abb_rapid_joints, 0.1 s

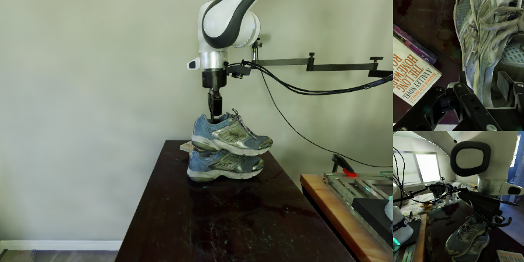R joints -3 9 -28 -126 5 131 -42, 457 -267 185, -5 3 -100, -14 99 3, 45. Camera 465 387 377, 8 -94 -33, -100 -8 0
MoveAbsJ [-3.2,8.7,-27.6,-126.4,4.8,131.1,-41.5], vmax, fine, tool0;
g_MoveTo 45.3;

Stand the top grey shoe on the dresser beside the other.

MoveAbsJ [-3.7,9.6,-26.9,-127.6,7.9,134.7,-44.1], vmax, fine, tool0;
g_MoveTo 5.5;
